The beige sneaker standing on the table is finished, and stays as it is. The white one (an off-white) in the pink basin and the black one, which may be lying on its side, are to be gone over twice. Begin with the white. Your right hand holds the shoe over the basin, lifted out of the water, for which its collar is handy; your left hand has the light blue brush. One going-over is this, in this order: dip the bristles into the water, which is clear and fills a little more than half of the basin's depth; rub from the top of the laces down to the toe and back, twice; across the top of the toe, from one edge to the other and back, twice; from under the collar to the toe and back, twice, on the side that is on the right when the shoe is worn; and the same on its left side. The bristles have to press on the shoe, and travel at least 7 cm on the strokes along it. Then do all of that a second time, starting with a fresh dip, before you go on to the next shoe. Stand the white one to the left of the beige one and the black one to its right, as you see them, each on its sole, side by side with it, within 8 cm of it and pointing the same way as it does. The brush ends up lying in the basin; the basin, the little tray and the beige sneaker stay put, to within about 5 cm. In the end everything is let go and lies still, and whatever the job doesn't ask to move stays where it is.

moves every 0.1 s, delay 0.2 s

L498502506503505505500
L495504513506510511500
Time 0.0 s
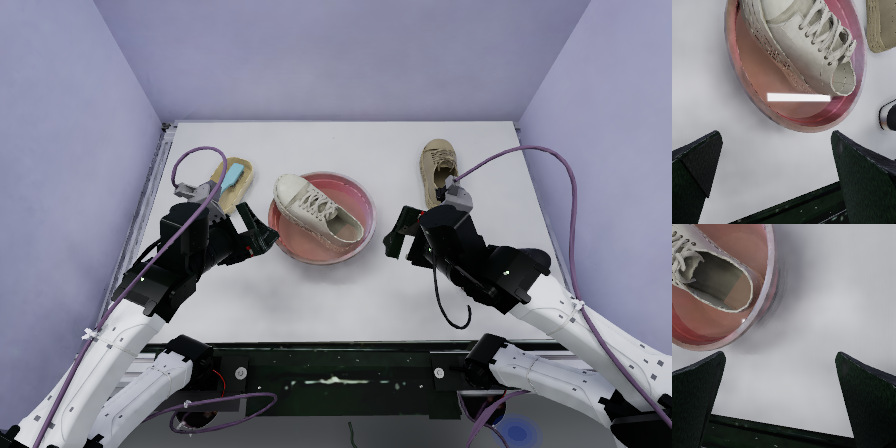C560 R534662338477561576593537498087 L457663341538553576583445498087

L485508532509513518491
L477508550512515522491
L468508566514516523484
L464502575516517523490
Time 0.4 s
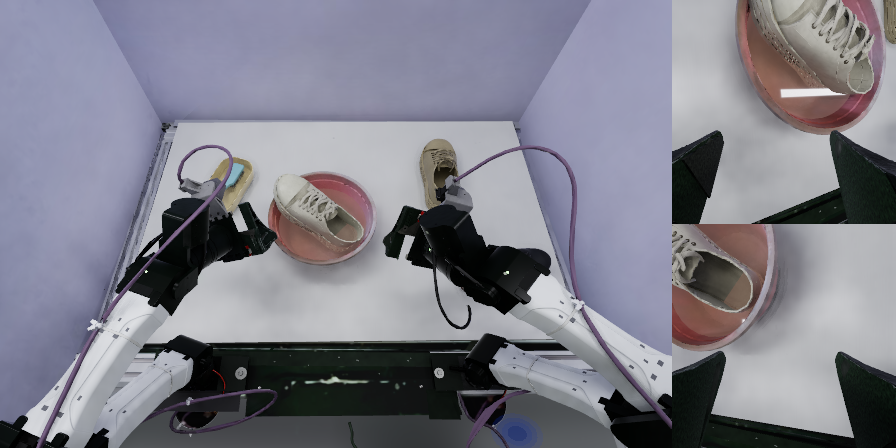C560 R534662338477561576593537498087 L454667345536557574588454493082

L462494580520518521485
L460489582523519520491
L457491581523519520486
L454495580522519520491
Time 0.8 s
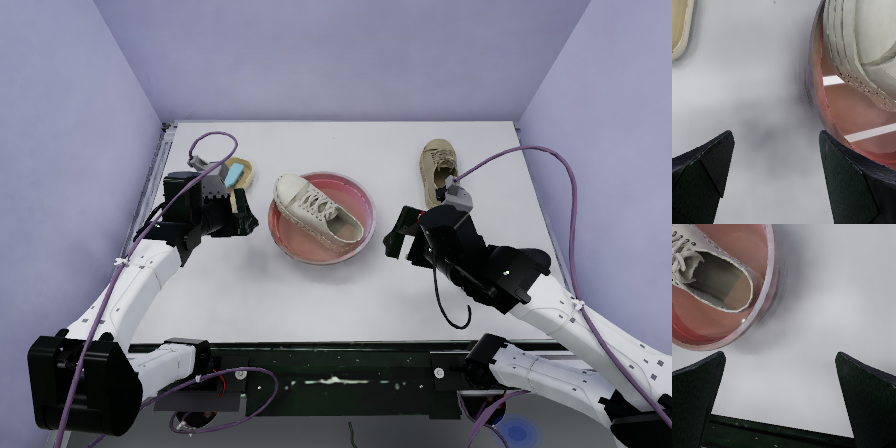C560 R534662338477561576593537498087 L441679363530565570595473484065

L454498575521517518487
L454499570520515516492
L463495556518511512492
L472490545515508508500
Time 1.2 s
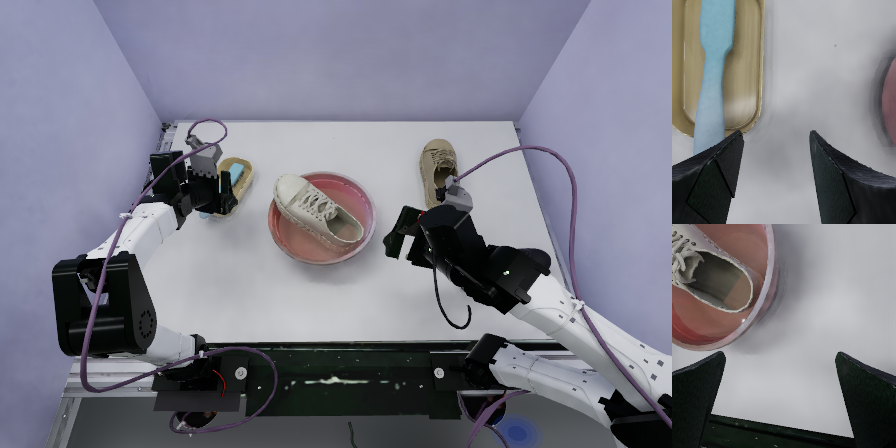C560 R534662338477561576593537498087 L426686383529563572595490470050

L485483531513506505500
L493478523512505503500
L497478517510504502500
L498480514509503501500
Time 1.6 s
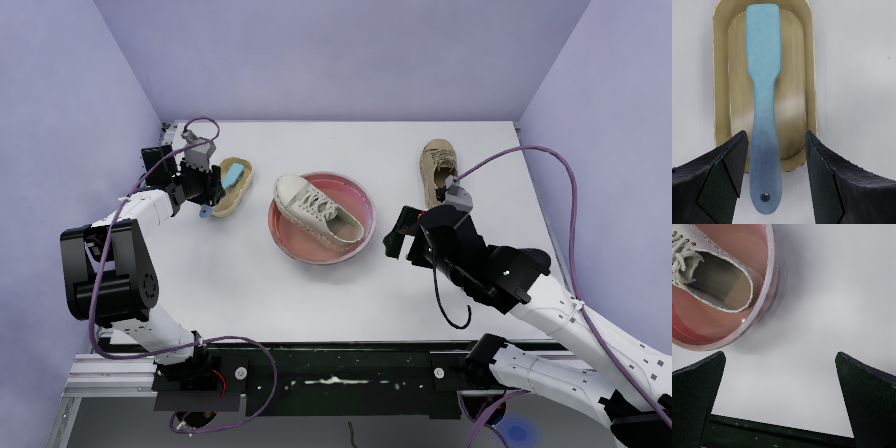C560 R534662338477561576593537498087 L418690392528561574594499465045

L497481513508502501500
L498481513507502500500
L497483511506502500500
L498487509505501500500
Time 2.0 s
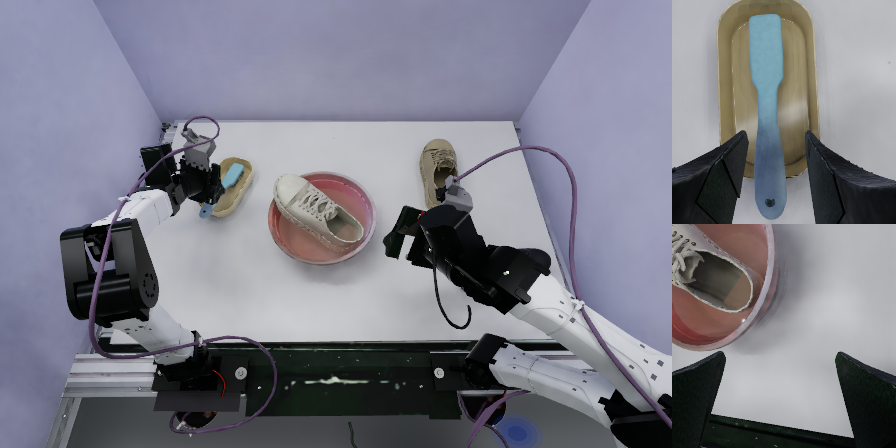C560 R534662338477561576593537498087 L418688393529559575593501463045

L499495504
hold
L501502498
L501503498
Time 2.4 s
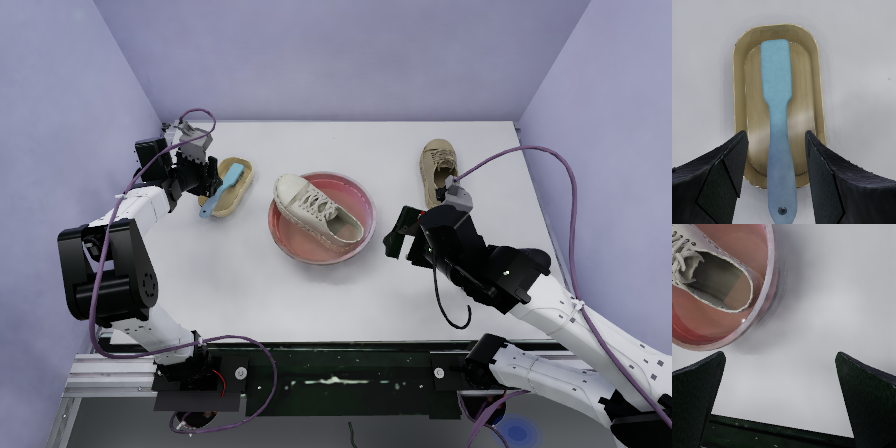C560 R534662338477561576593537498087 L417684397530555578592503462045

L501503498
L500503498
L500503498
L501503498
L500503498
L500503498
L500503498
L499508499498498501500
L498513500497496501500
L498525502495495502500
L499536504494494502500
L501542505494495502500
L505542504495496501500
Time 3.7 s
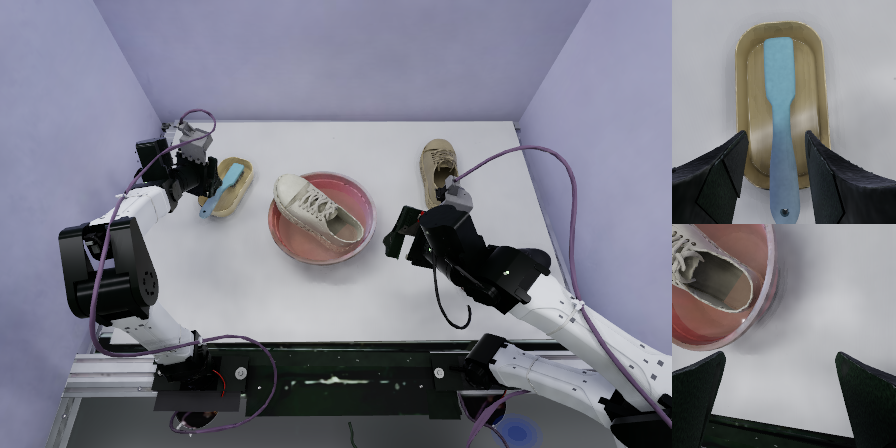C560 R534662338477561576593537498087 L416686397528556578593504464045

L505533503497497501500
L503525504
L501517504
L501513503
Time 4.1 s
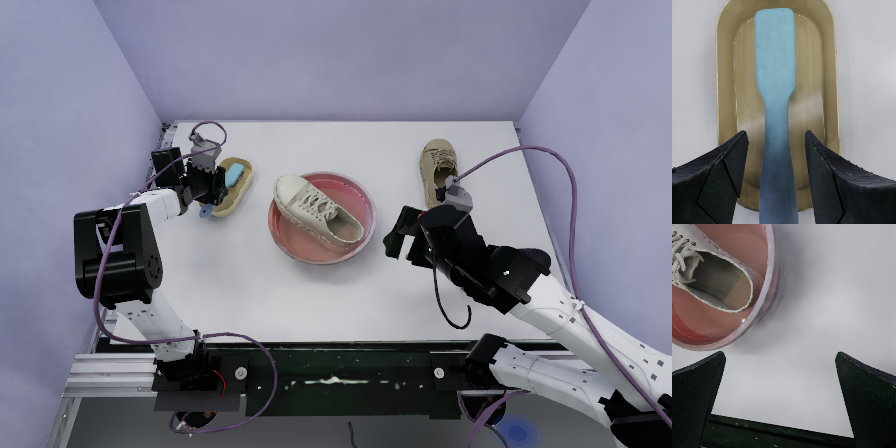C560 R534662338477561576593537498087 L417698398526561575594503465045

L502510501
L502508500
L503507499
L503507498
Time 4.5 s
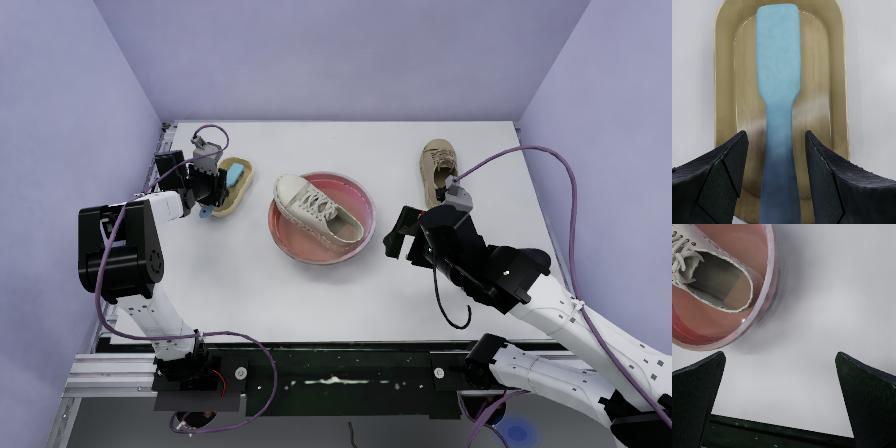C560 R534662338477561576593537498087 L416700399525560576594504466045

L503508498
L503509497
L503508498
L501506498
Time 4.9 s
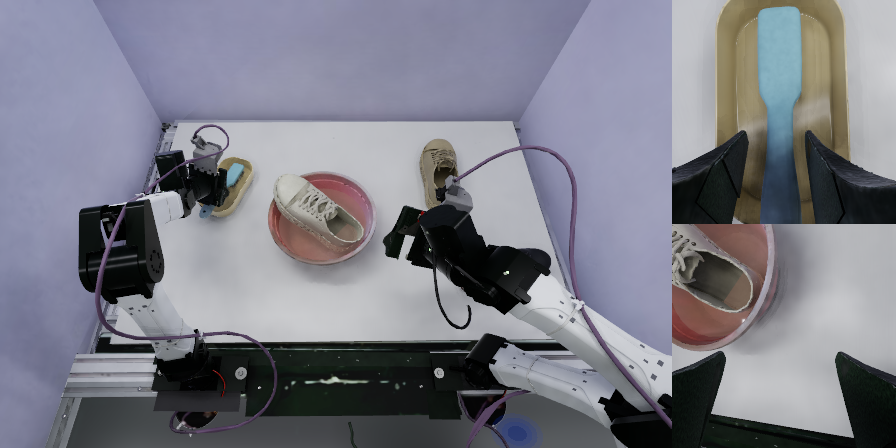C560 R534662338477561576593537498087 L416701399525560576594505466045

L500502500500499500460
L499500501500500500460
L499500501500500500468
L500500501500500500471
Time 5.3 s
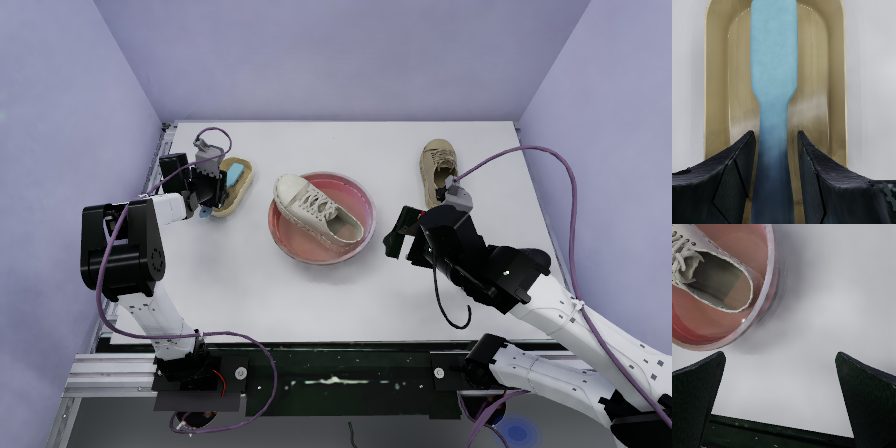C560 R534662338477561576593537498087 L417703399524561576594504467031

L500500500500500500472
L500500500500500500472
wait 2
L500497501
L500494501502500500490
L500486501503500500490
L500479501505500500490
L497469502508500503490
L494460502510499505490
L483452500513495514490
L473449498515492523490
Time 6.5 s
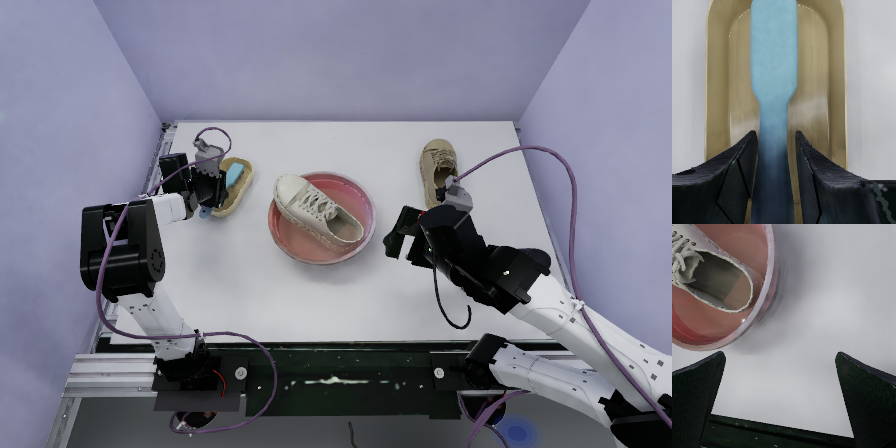C560 R534662338477561576593537498087 L417702399523560576595504468029

L462455488514488533490
L455461482512486541490
L450470472509483546490
L447474465507480548490
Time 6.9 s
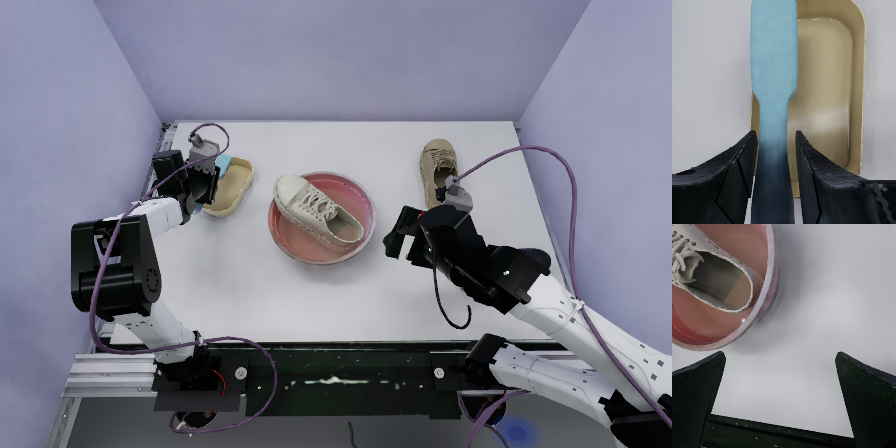C560 R534662338477561576593537498087 L411692396507556583594524476029

L447479456504478549490
L447481451501476549490
L453484447499477546490
L458487445497477544490
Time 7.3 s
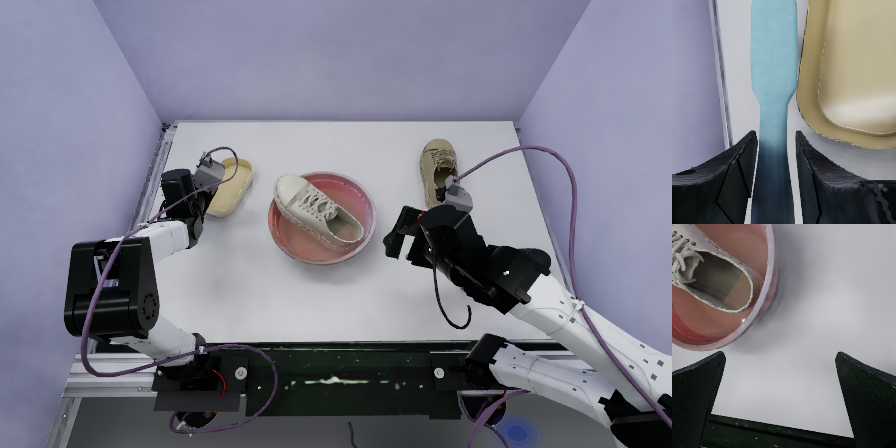C560 R534662338477561576593537498087 L400693384473552581579560488029

L470493454498482535490
L479497464500486527490
L486503481502491517490
L490508490504494511490
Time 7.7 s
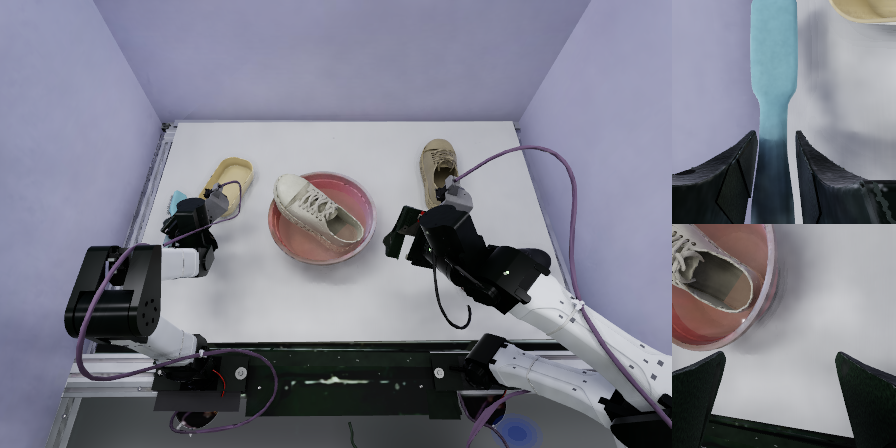C560 R534662338477561576593537498087 L391697368444542571553585491029

L493505498505496507490
L496504501506497505490
L497502499503498503490
L498501498502499503490
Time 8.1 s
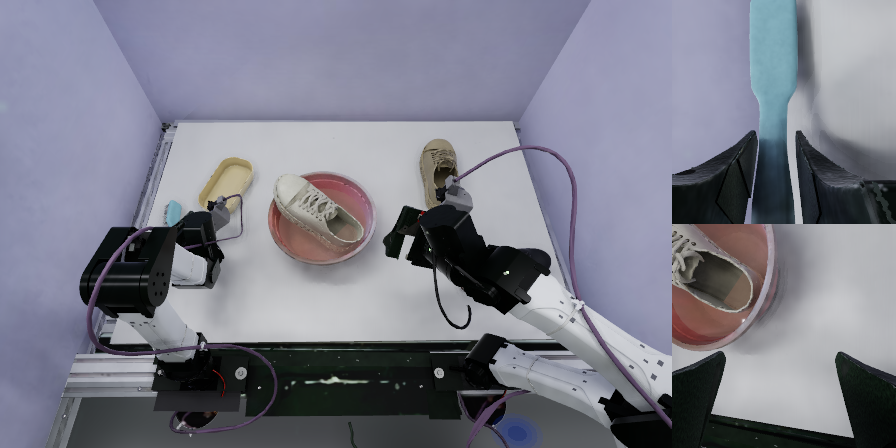C560 R534662338477561576593537498087 L388702364436536568544589494029

L498500497
L498500497
L498500497
L498499497
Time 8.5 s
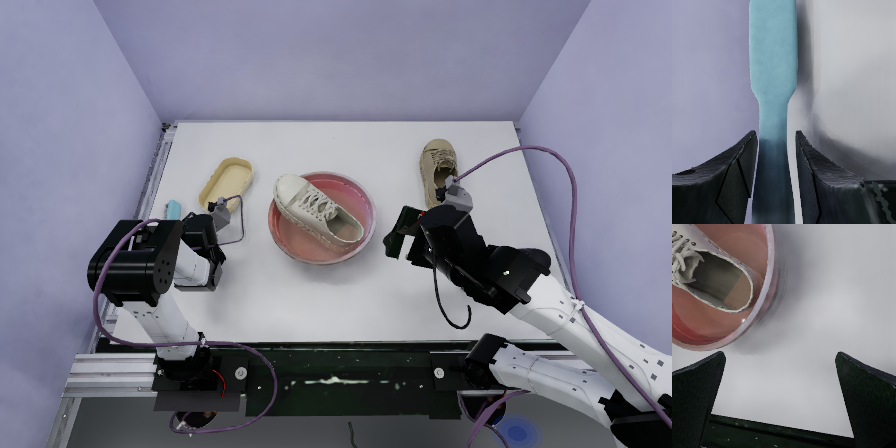C560 R534662338477561576593537498087 L388703365436533569543590497029

L499500497498499502519
L499500497498499502519
L499500497498499502518
L498500497
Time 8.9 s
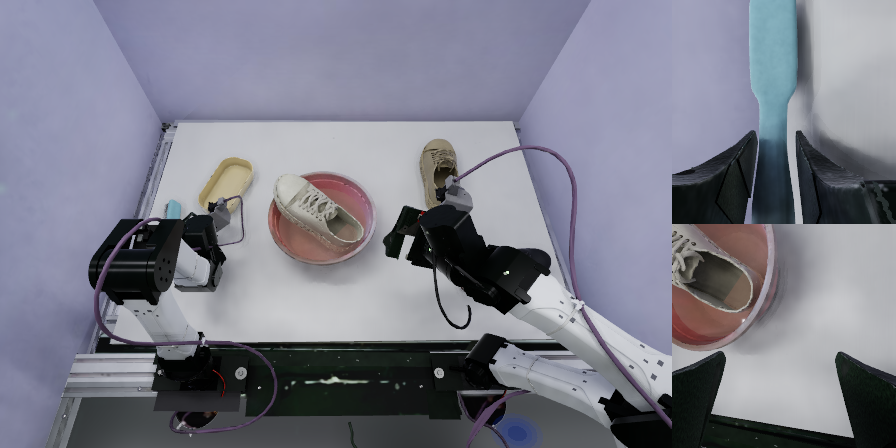C560 R534662338477561576593537498087 L388703365436533569543590498037

L498500498
L499500498
hold
hold
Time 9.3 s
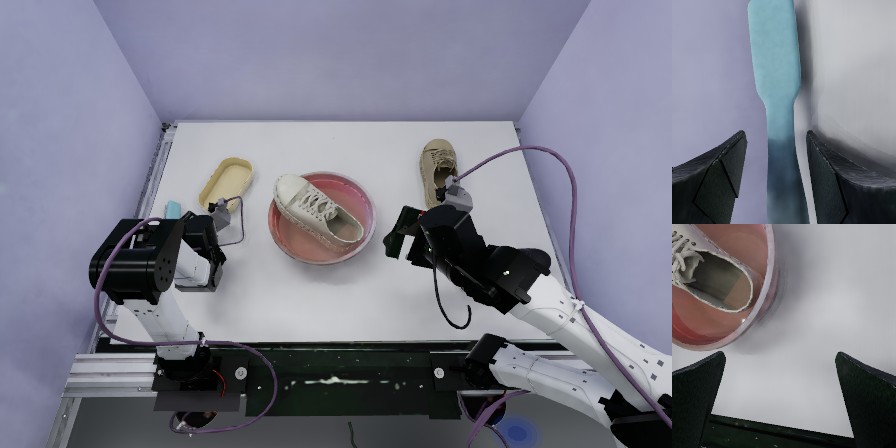C560 R534662338477561576593537498087 L388703364435533568542591497047

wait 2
L501501499
L502501499500499499500
L506500499
L510499500
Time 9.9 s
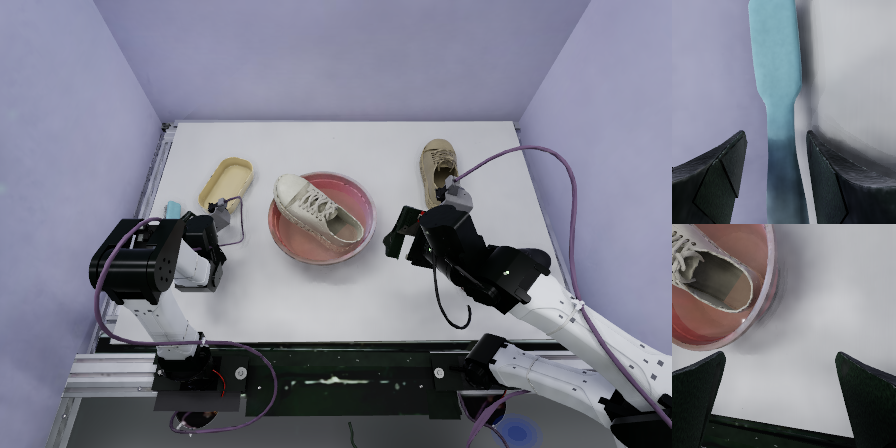C560 R534662338477561576593537498087 L388703364434532568541591497047

L512498501
L513497501502498498500
L514492499502498498500
L514487497503498497500
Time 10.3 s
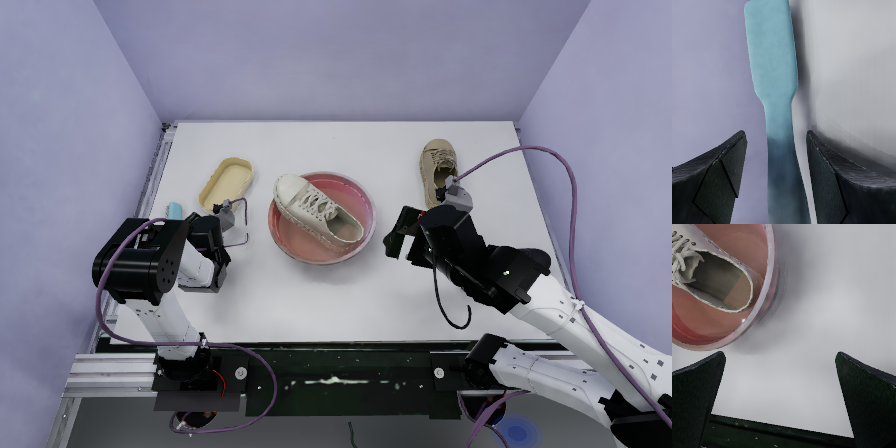C560 R534662338477561576593537498087 L391703363434533567540591495047

L514480494503498497500
L513474490504497497500
R496501500500497499500 L514476490504499494500
R493502499500493499500 L516481491504501491500
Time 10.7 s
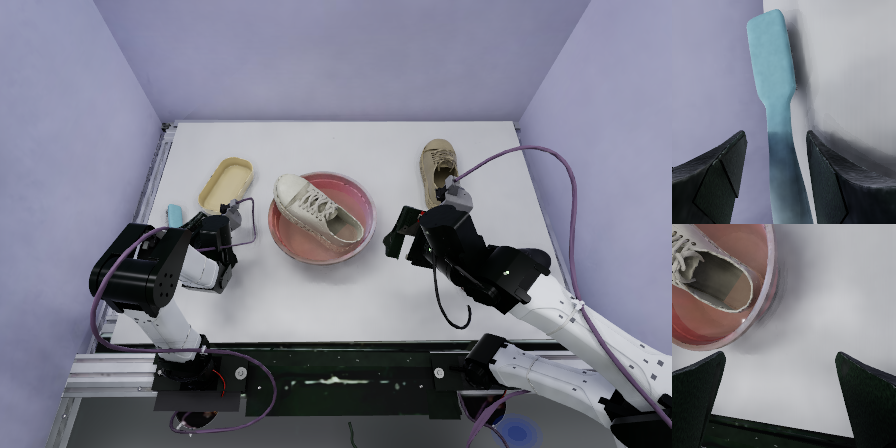C560 R534662338477561576593537498087 L396700362435533568541591495047

R478504503502484498492 L512491499507503480500
R465506507505475498492 L508498506509505471500
R452508515510468499484 L500501513513505461500
R445508520514463500489 L494499517516503454500
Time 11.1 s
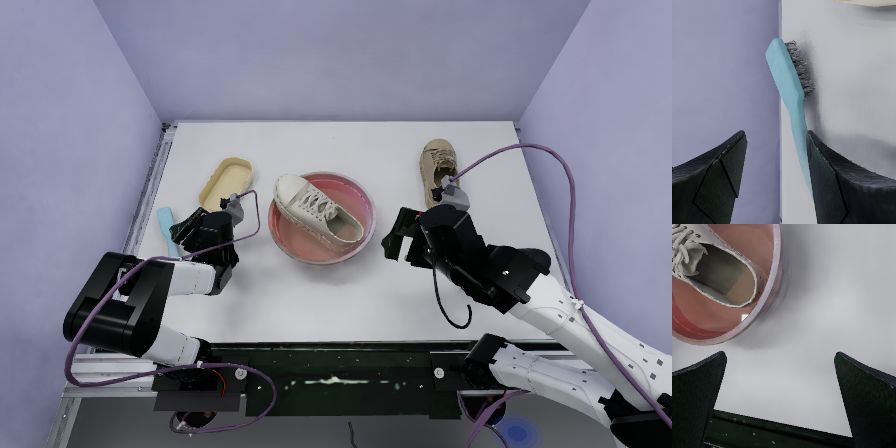C560 R531662338473562574593536504083 L400692361439533572548588501047

R445505524520462502482 L493495518518502450500
R446500526525461503488 L497490520520503447500
R451499523529461503482 L501488517520503446500
R454496522532461504489 L504488513519502446500
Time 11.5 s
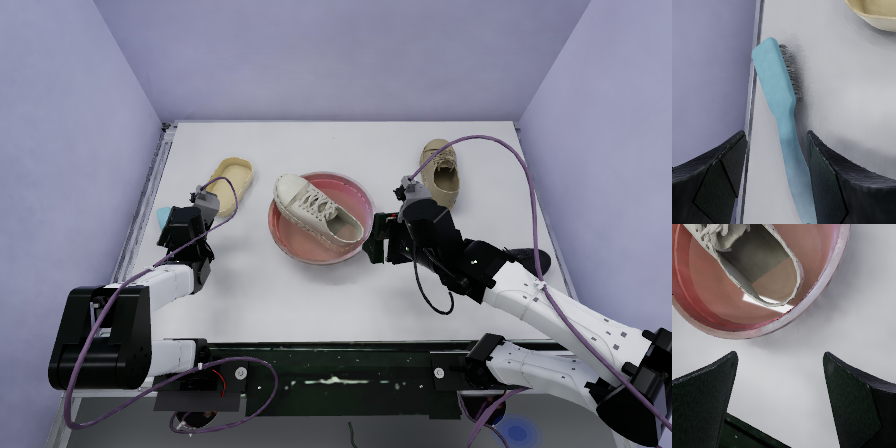C560 R518669342453558566588532535063 L395693362451544576577563513047

R459496519532465504483 L505489509517501450500
R464496518531469504489 L505489507515500453500
R472493514526477505489 L503488506512500464500
R479490512522484505495 L501486507510499474500
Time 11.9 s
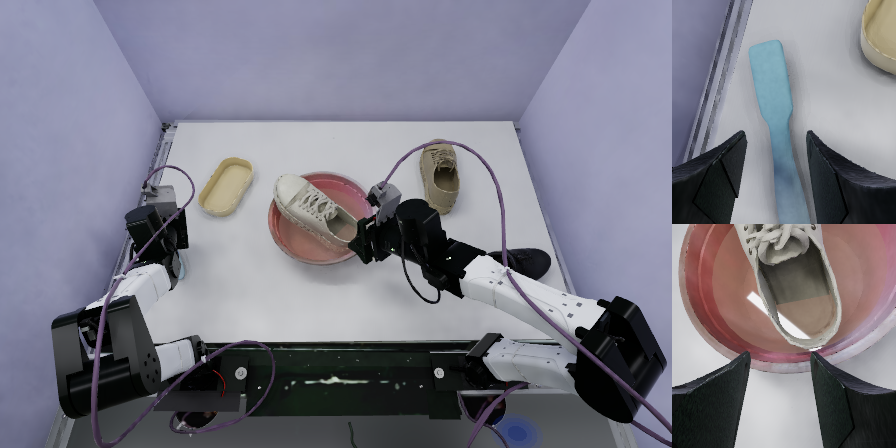C560 R507676347432546557571522567043 L390693362468550580595520525047

R487486509516490505500 L504485509508501484500
R491485507512493505500 L505485510506502491500
R495488505508496504500 L503485510506502494500
R497492504505497503500 L500484509505502496500
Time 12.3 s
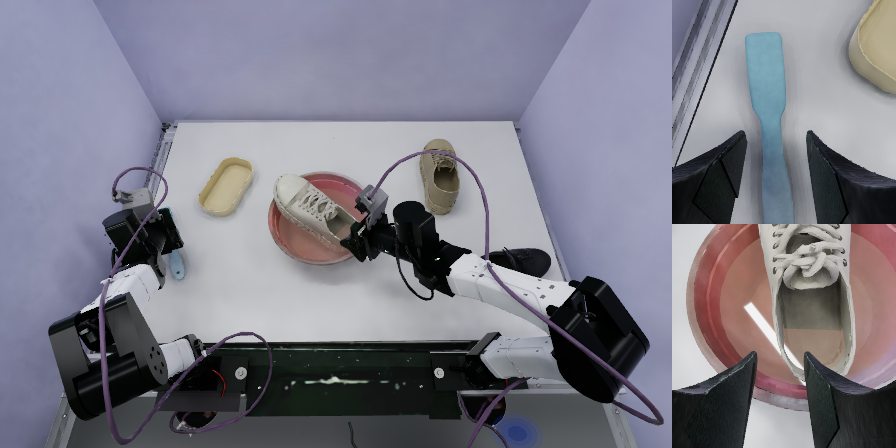C560 R502676350423536553560512579036 L390694361476552582595496530047

R498495503503498502500 L499484509505502497500
R499497502503498501500 L499484509505501498500
R499498502 L498486508505501498500
L500491505503501499500
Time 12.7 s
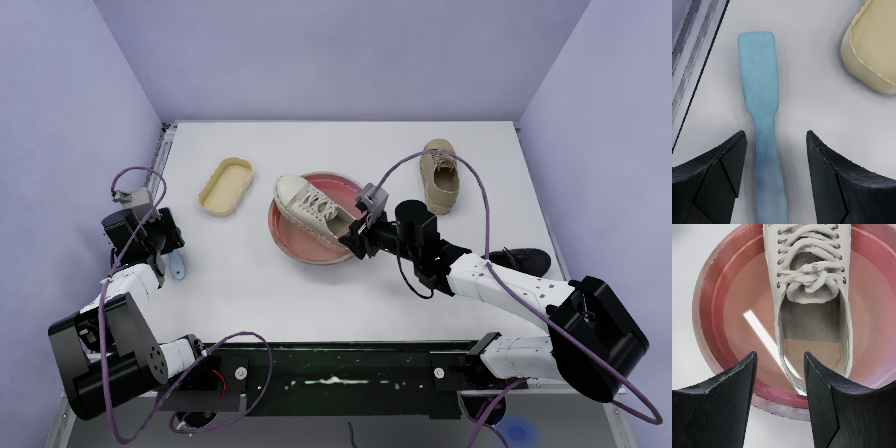C560 R501674351421533553558510581036 L390693361479552583596493529047

L500495502
L500497501
L500498501
hold
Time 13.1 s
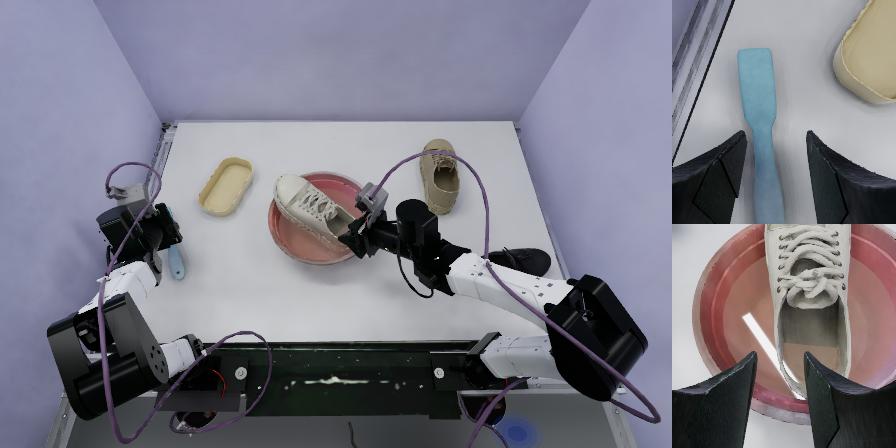C560 R501674351420531552557508582036 L390690363480550584596491528047

hold
L496501497496497501500
L494504493492495502500
L494510486483492501500
L496517480475491500500
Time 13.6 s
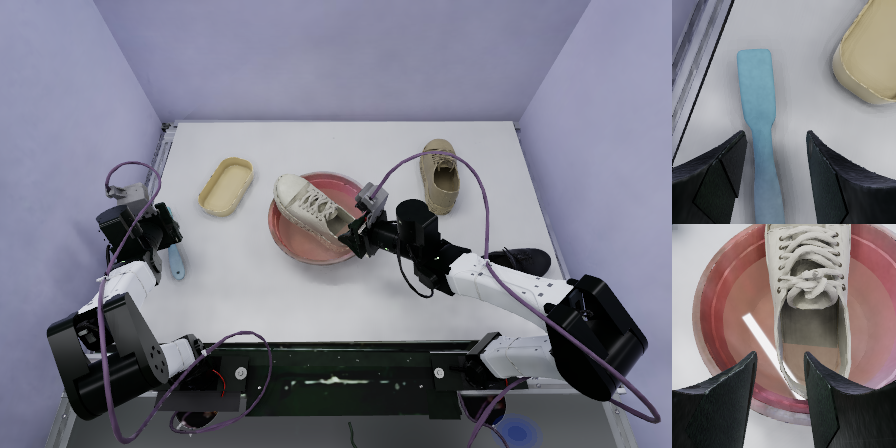C560 R501673351420531552557508582036 L390690363480550584596491528047

L500524478471492498500
L505532477469495497500
L505542479474496496500
L505546483479498497500
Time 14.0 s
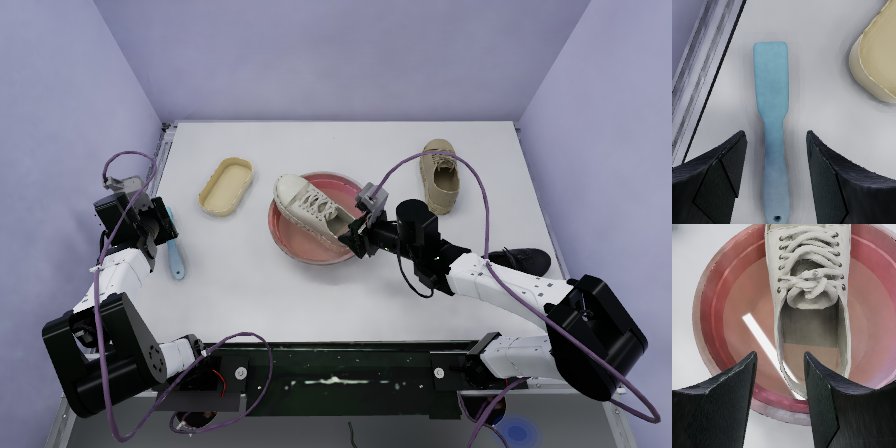C560 R501674351420531552557508582036 L388689362475562574594496535047

L502540489487498499500
L501532495492499500500
L500524498495499501500
L500519499
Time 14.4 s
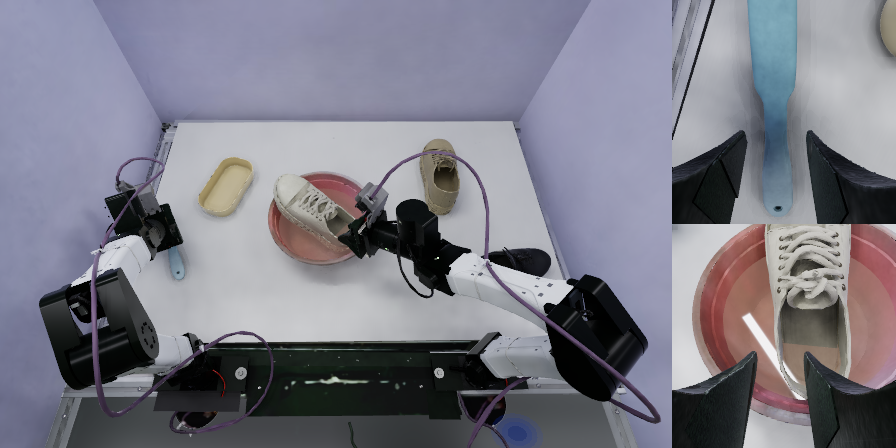C560 R501674351420531552557508582036 L389700359477575561593498537047

L501516498
L502513497
L502512496
L503513494
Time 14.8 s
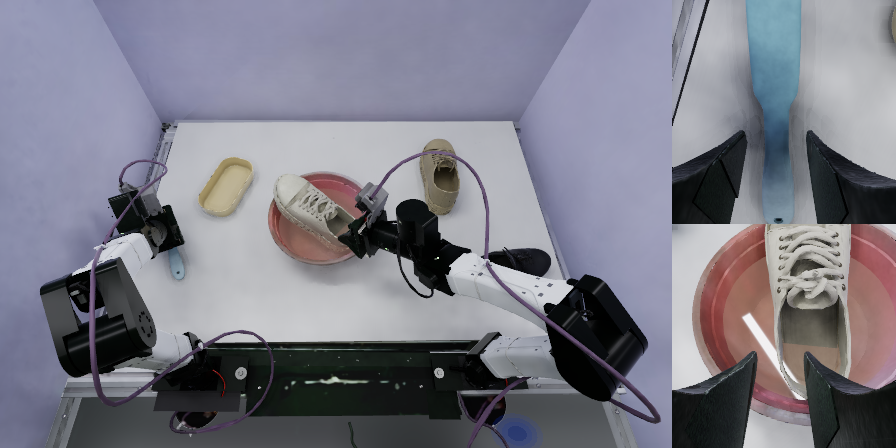C560 R501674351420531552557508582036 L388702360476576561593499538047

L503514494
L503514494497500501500
L503514493497500500500
L502512493
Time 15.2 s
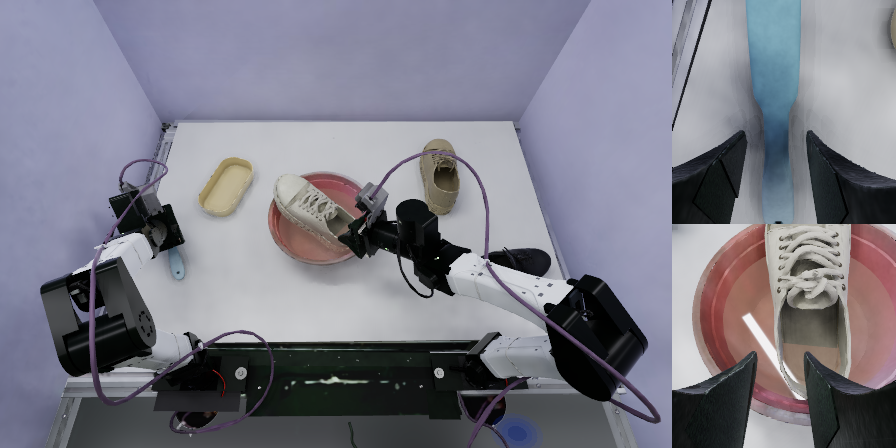C560 R501674351420531552557508582036 L388702360476576561593499538047

L502512493497500500460
L502511494497500500460
L501507496498500500465
L502506496498500500472
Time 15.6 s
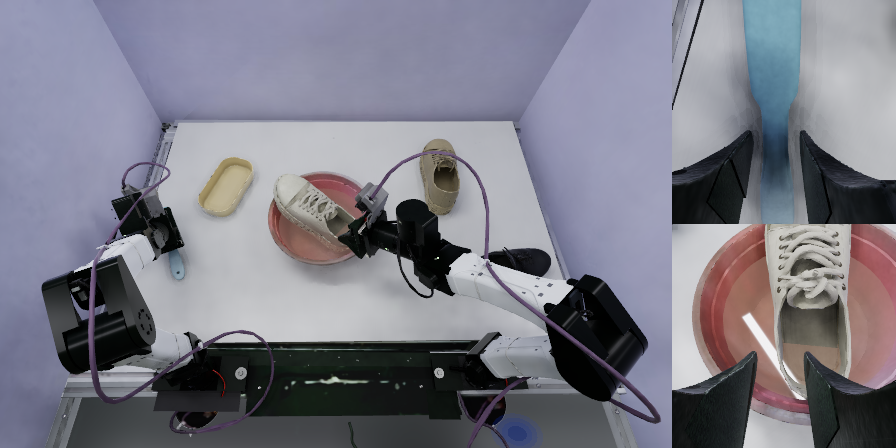C560 R501674351420531552557508582036 L388704360476576560593499538032

L502506496498500500472
L502506495498500500472
L502506495
L502506495497500499490
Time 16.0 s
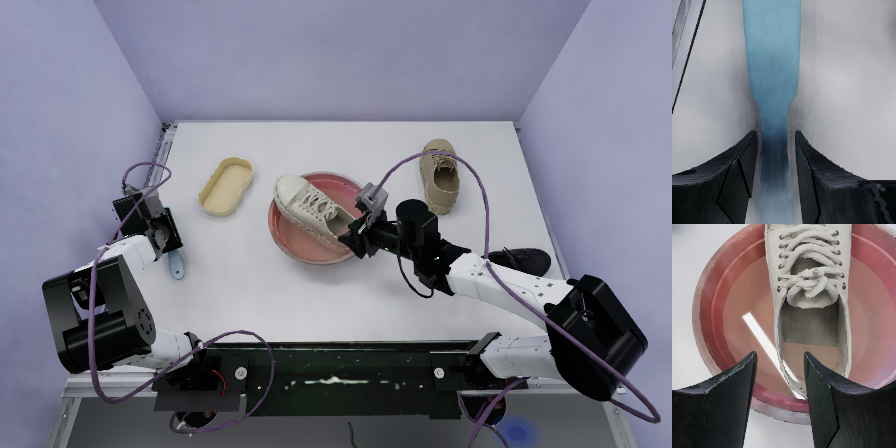C560 R501674351421531552557508582036 L388704360475575561593500538029

L502506494497500499490
L502506494497500499490
L502506494497500499490
L502506494497500499490
L502506494497500499490
L502506494497500499490
L502506494497500499490
L502506495497500499490
L502506494497500499490
L499503494497499502490
L495500493497498504490
L491493492495497514490
L487487492494496523490
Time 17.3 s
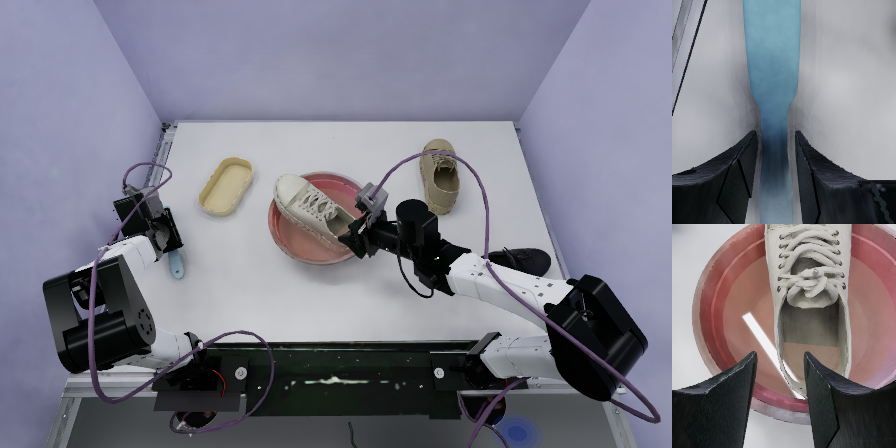C560 R501674351421531552557508582036 L388704360474575561592501538029

L488483494492497533490
L488479496492498538490
L489478499491499542490
L489478503491499543490
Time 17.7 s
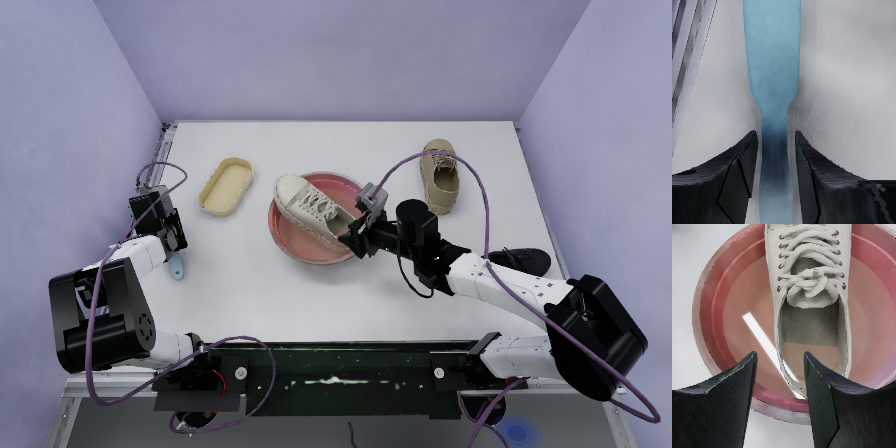C560 R501674351421531552557508582036 L389704359461573557591520537029

L490479508492500543490
L492481511493501542490
L495484511496501537490
L497488513498501532490
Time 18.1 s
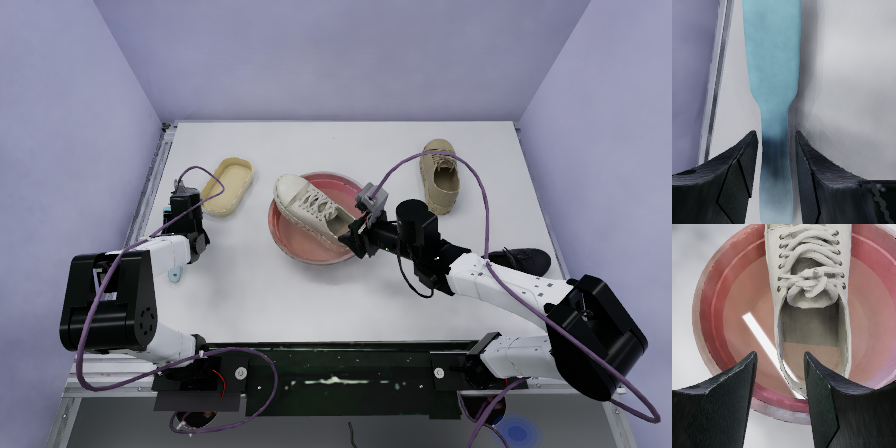C560 R501674351421531552557508582036 L390704359439561550578557526029

L498491512501501523490
L499493512503501516490
L500494512505501508490
L501495512506501504490
